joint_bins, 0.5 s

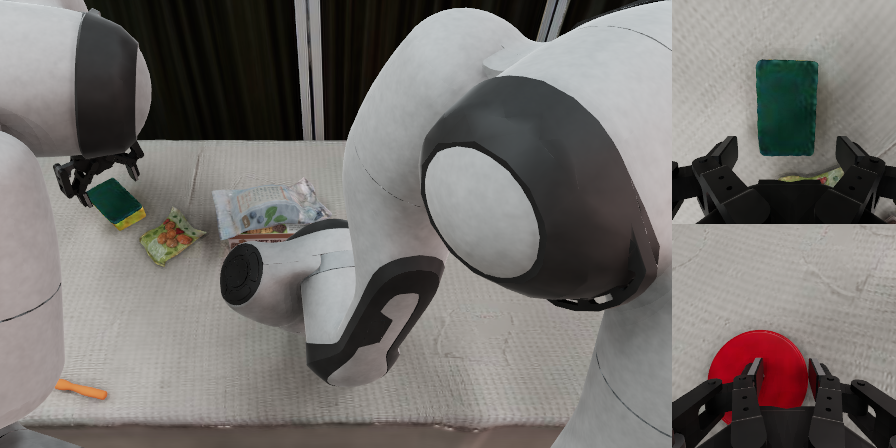R joints 29 14 12 -148 -61 139 115, 340 -54 36, 30 -45 -84, -89 -45 -8, 40. L joints -14 30 29 -117 -22 141 -62, 577 401 77, 0 0 -100, 73 -69 0, 85. Camera -112 -25 837, 63 2 -77, 3 -100 0

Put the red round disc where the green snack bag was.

122 112 125 108 171 119 150 91 128 128 127 128 128 128 128 255
